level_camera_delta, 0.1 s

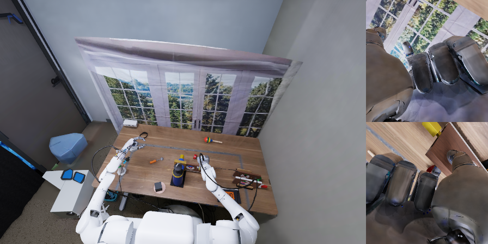R 178 1149 609, 13 99 1, -18 3 -98, 10, tips -40 -159 223, -38 -176 223, -17 -148 123, 4 -150 118, 19 -160 112. L -260 979 710, 91 34 25, -27 1 96, 31, tips -69 139 224, -69 180 224, -34 144 124, -13 145 122, 3 152 113. Camera 1280, 3 72 69, 100 -4 0

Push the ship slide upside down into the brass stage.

R493502500500500500490t500500500i500501500l500500500 L500500500500500500502i500500500
